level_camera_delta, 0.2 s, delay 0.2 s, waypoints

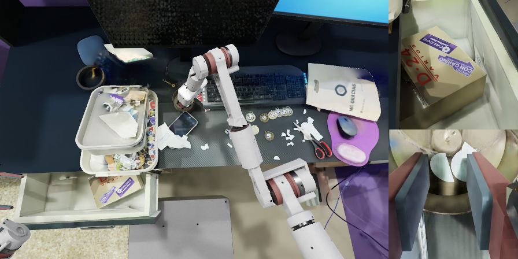R -8 661 283, -10 98 16, 71 -5 71, 22. L -500 586 -40, 91 39 -12, -13 1 -99, 78. Camera 704, 3 97 25, 100 -3 0

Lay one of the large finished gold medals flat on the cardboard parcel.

R503479495500500500499 L500500501500499500500
